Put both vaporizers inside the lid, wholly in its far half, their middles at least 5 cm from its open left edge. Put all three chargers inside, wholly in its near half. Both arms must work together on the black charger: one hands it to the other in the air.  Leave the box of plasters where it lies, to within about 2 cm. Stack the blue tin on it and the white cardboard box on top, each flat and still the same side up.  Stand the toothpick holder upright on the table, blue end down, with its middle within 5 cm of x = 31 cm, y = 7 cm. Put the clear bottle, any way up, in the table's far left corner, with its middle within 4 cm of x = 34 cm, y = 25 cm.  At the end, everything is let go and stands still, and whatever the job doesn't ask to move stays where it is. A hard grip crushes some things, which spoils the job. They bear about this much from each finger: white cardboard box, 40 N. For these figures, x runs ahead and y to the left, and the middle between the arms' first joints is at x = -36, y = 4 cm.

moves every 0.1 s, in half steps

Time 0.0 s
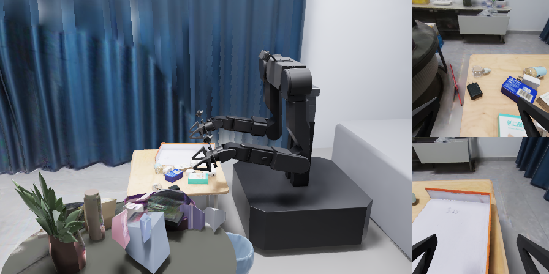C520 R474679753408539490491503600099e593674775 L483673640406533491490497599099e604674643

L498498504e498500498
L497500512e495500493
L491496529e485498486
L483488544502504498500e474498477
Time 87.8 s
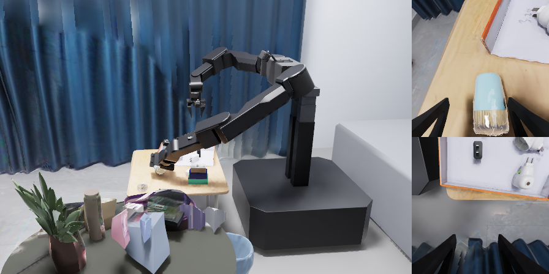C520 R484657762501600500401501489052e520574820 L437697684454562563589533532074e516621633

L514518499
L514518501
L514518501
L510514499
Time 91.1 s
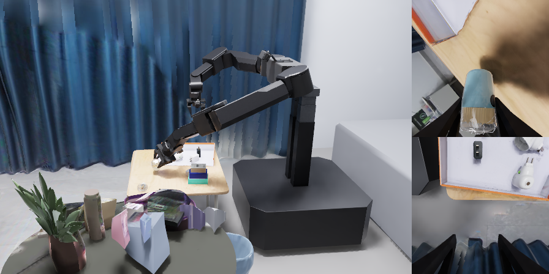C520 R484657762501600500401501489052e520574820 L436692681442577528551560438040e511605633

L479474512470522515490
L479476510470522513490
L475476509470522515490
L473474507468522515490
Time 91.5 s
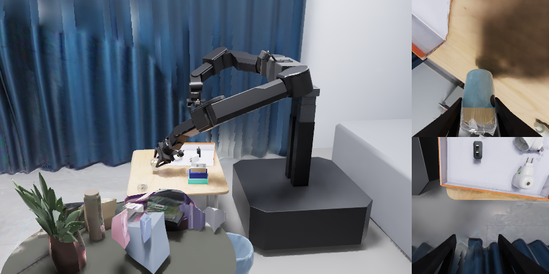C520 R484657762501600500401501489052e520574820 L435692682440578521535548420040e509602638

L472476501468520513490
L468474497468518513490e491486527
L468474495468518515490e493492523
L472482499473516511490
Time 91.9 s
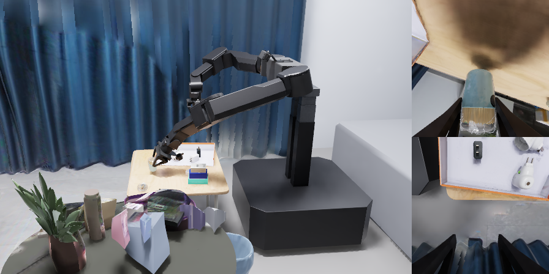C520 R484657762501600500401501489052e520574820 L432692681437577512519530407040e508601644

L477488506469520509490
L475488503467520511490
L468482497466518513490e497504526
L469482493477510510490e501512512
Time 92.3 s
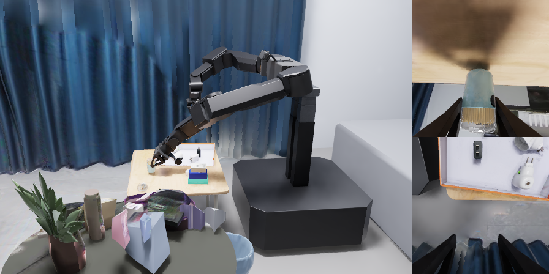C520 R484657762501600500401501489052e520574820 L430692681434575503503507400040e507602650

L482496500496500504490
L500518504494504499490
L502522504492504501490
L494514501490504503490e505528507
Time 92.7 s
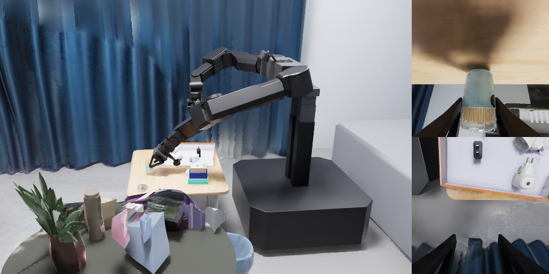C520 R484657762501600500401501489052e520574820 L429694680433574501499501400040e508604651

L492508499492502503490e506526501
L498506502504494498490
L494498499
L494496497
